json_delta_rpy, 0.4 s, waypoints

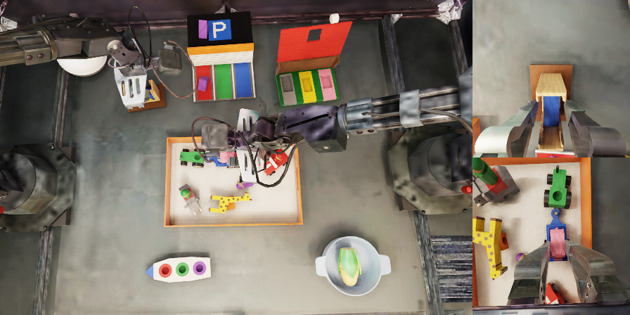R 49 3 46, 0 49 -87, 100 -1 0, 20. L 220 212 41, 0 0 -100, 99 13 0, 33. Camera -108 -17 725, 22 1 -98, -4 -100 -2

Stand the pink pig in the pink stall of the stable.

{"right": {"position": {"x": 0.3, "y": 2.5, "z": 5.7}, "rotation": {"roll": -0.1, "pitch": -0.2, "yaw": -0.1}, "grip": 0.16}, "left": {"position": {"x": -0.3, "y": 0.1, "z": -0.2}, "rotation": {"roll": 0.2, "pitch": -0.1, "yaw": 0.2}, "grip": 0.54}}
